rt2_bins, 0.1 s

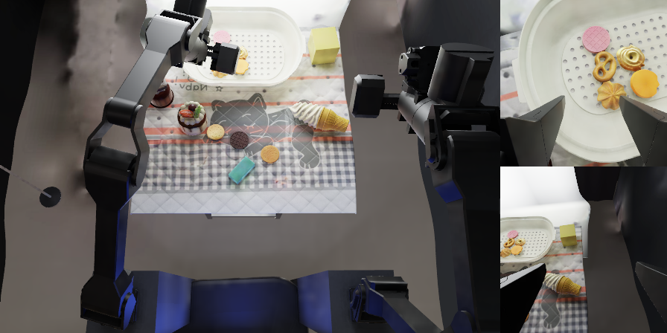R 357 -261 290, 77 -2 -64, -3 -100 0, 86. L 550 93 75, 43 -13 -89, -27 -96 1, 56. Camera 27 -4 862, 31 -1 -95, -1 -100 1

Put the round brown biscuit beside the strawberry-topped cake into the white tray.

0 128 128 128 128 128 128 0 117 154 154 127 126 140 90
